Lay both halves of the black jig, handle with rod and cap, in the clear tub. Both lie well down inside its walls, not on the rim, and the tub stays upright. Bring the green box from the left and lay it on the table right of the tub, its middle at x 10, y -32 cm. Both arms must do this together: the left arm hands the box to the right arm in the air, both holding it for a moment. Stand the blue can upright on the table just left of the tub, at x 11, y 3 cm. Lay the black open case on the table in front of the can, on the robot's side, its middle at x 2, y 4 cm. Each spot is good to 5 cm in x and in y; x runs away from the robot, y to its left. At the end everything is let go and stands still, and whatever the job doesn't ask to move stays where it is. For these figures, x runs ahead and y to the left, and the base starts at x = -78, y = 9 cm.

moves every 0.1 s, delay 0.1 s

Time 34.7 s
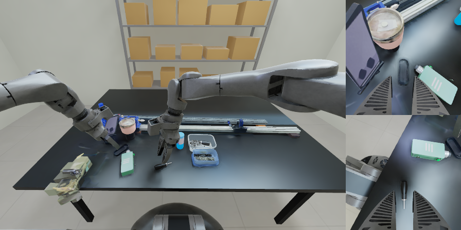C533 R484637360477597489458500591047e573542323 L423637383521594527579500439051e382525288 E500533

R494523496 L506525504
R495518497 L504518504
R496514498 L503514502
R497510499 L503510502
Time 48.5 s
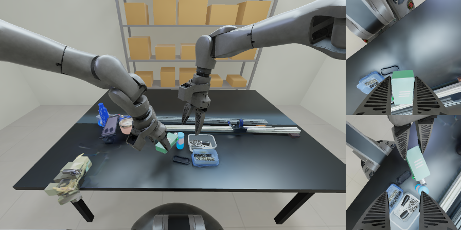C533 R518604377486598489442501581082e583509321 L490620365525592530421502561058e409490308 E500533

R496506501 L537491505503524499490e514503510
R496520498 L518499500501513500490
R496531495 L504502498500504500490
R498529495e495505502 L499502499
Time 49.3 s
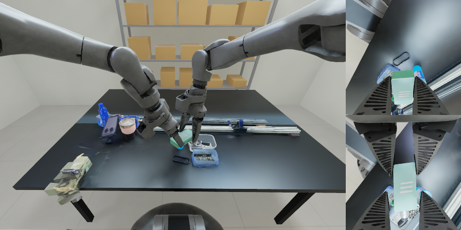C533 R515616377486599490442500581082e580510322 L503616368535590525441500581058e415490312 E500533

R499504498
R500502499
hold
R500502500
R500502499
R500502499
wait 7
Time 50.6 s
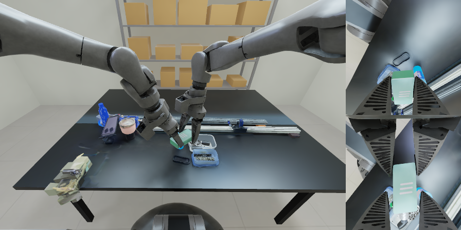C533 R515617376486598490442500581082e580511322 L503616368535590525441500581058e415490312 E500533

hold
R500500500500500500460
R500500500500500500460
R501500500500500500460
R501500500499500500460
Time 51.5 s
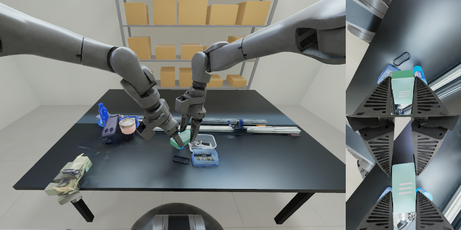C533 R515617376485598490441500581061e580511322 L503616367535590525441500581058e415490312 E500533

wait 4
L500500500500500501523
L500500500500500501523
L500500500500500500521
L500500499499500500505
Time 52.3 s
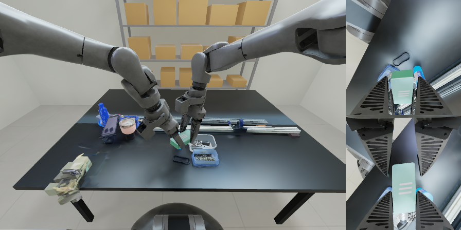C533 R515618376486598490441500581061e580511322 L503616368534591525441499581076e415490312 E500533

hold
L500500498
L501500497
L501500497
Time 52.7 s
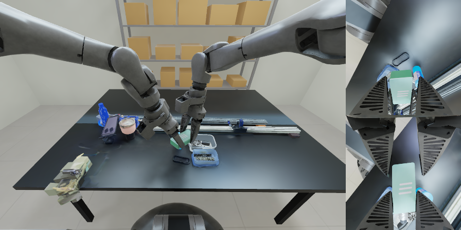C533 R515618376486598490441500581061e580511322 L503616368534591525441499581078e415490312 E500533

L501500497
L497491495
L494482493
R509501501500505499490 L486473492
R518503502500510499490 L480468491
R538507504500521498490 L471473494
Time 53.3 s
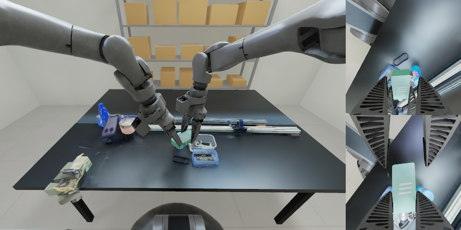C533 R517618377486599490445500584061e582510321 L499609366534591525442499581078e411487307 E500533

R554510506501530497490e530488486 L465480497
R564511508501535497490 L470488500
R565510508501536497490 L480493500
R567511508501536498490 L490497499
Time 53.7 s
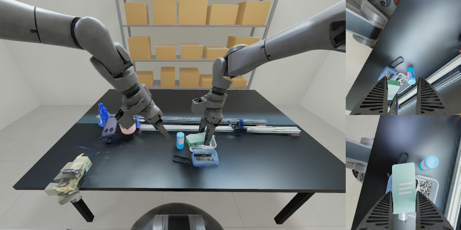C533 R538623379487599497485501599061e593508316 L487601365534591525441500581078e403485299 E500533

R567511507501536499490 L497499498
R567512507501537500490
R567513507501537500490e530523481 L499501498
R569515506501537500490e529528480
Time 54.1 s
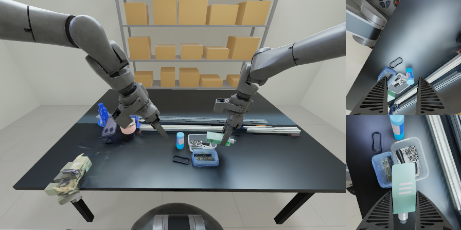C533 R565627382489599506537499593061e605510309 L486601365534591525441500581078e401485298 E500533

R568518502501537502490
R564523502501534503490
R559525504501532503490
R541529501500522502490
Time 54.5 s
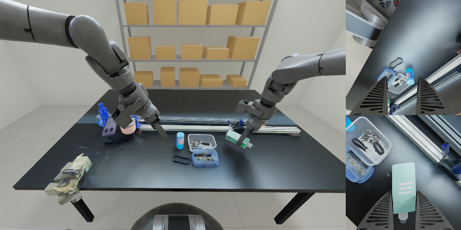C533 R591633385490599513577499563061e614520302 L486601365534591525441500581078e401485298 E500533

R524532499500512501490
R508526500500505501490e500521499
R501520500e499517500
R502518496
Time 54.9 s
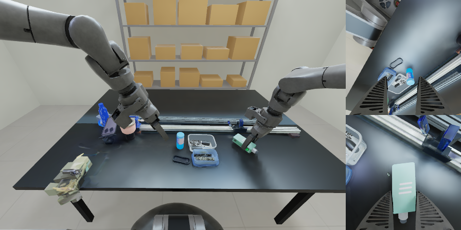C533 R600643386491598515587500550061e615528300 L486601365534591525441500581078e401485298 E500533

R501513499
R499506503
R498502503
R498500503
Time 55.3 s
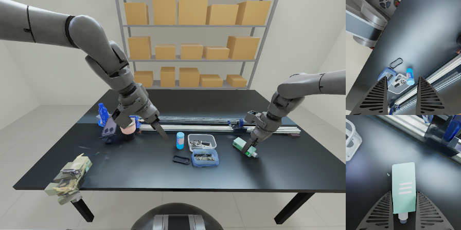C533 R601648384491599514587500549061e615531300 L486601365534591525441500581078e401485298 E500533

R498499503
R499500502
hold
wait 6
R500500500500500500520
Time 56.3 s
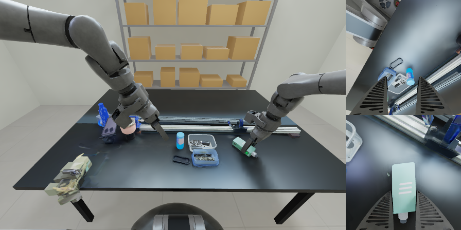C533 R600648385491599515587500550061e615531301 L486601365534591525441500581078e401485298 E500533

R500500500500500500520
R500500500500500500519
R500500500500500500505
hold
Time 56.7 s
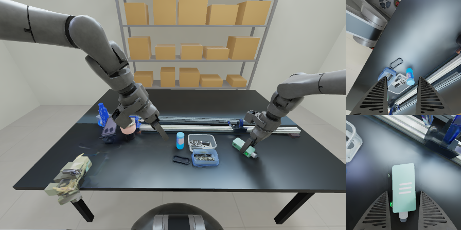C533 R600648385491598515587500550078e615530300 L486601365534591525441500581078e401485298 E500533

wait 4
R501485498
R502470497
R502451489
R502441480
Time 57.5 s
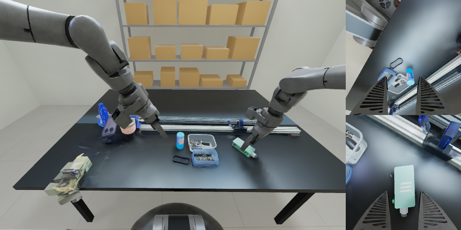C533 R600640384491598515586500550079e617527299 L486601365534591525441500581078e401485298 E500533

R503448480
R503459483
R503479489
R503493495
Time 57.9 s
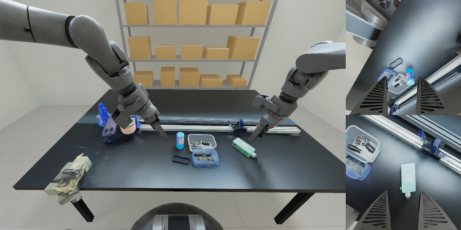C533 R599622378491598515586500550079e621519292 L486601365534591525441500581078e401485298 E500533

R503500496
R503501496
R503501497
R503501497
R502501496
R502502496
R502501496
R502501496
R502501496
R502501496
R502502496
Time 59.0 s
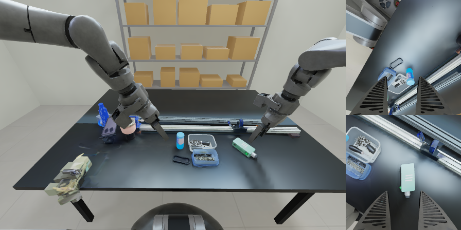C533 R600620377491598516587500550079e621519291 L486601365534591525441500581078e401485298 E500533

R501501498
hold
hold
hold
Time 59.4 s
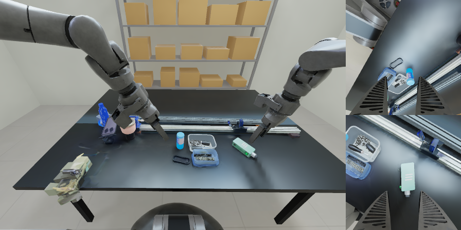C533 R600620377491598515587500550079e622519291 L486601365534591525441500581078e401485298 E500533

hold
hold
hold
hold
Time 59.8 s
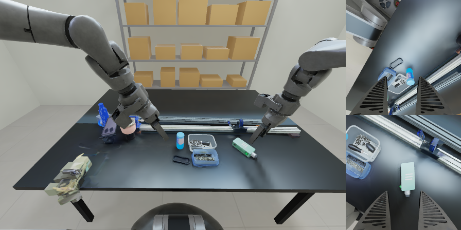C533 R600621377491598515587500550079e622519291 L486601365534591525441500581078e401485298 E500533

hold
hold
hold
hold
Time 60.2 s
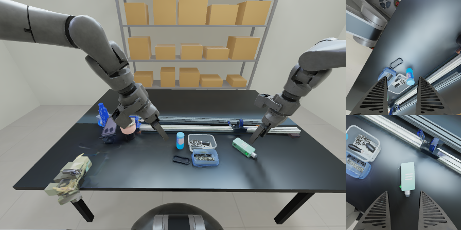C533 R600621377491598515587500550079e622519291 L486601365534591525441500581078e401485298 E500533

done
